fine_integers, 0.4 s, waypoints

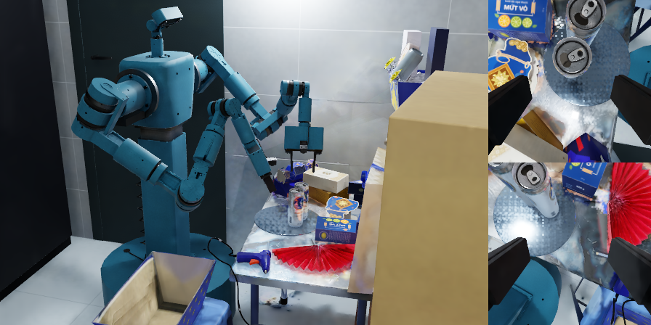R 471 -130 196, 35 21 -91, 50 -87 0, 72. L 536 77 185, 9 -38 -92, -97 -25 0, 72. Camera 947 -1677 863, -32 88 -34, 94 34 0
47140,-12955,19647,-28688,-7666,-6106,7177,53578,7730,18509,22575,-17550,4504,7189

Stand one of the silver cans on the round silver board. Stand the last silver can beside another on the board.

47151,-12960,19649,-28691,-7671,-6106,7186,53070,13414,19543,22618,-17484,4565,7160
